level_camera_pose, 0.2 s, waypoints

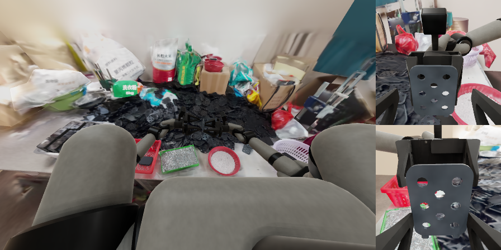R 101 460 425, -100 0 1, 1 1 100, 54. L 60 427 423, 100 1 -1, -1 0 -100, 76. Base. Camera 678, 0 72 70, 100 0 0
R525615356400500501501501600054 L515607356600501499499500400076 B500500500

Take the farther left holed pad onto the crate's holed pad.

R525615356400500501501501600043 L517607356600500499499500400076
